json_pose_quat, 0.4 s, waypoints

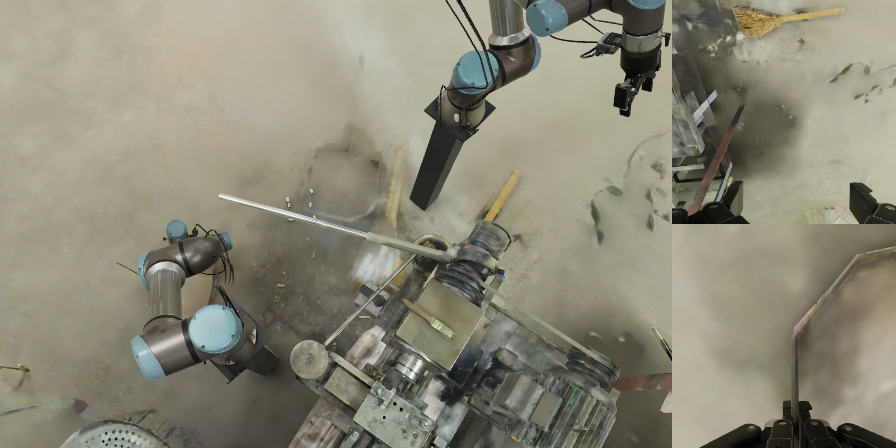R -586 -428 61, -14 -17 -98, 78 -63 -1, 7. L 376 553 1223, 47 -1 -88, -1 100 -1, 87. Camera 335 -424 2389, -21 22 -95, 72 69 0
{"right": {"position": [-0.586, -0.428, 0.061], "rotation": [0.045, 0.897, 0.428, -0.100], "gripper": 0.007}, "left": {"position": [0.376, 0.553, 1.223], "rotation": [0.242, -0.008, 0.970, -0.005], "gripper": 0.087}}

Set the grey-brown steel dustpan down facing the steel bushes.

{"right": {"position": [-0.577, -0.427, 0.085], "rotation": [0.062, 0.911, 0.396, -0.092], "gripper": 0.000}}
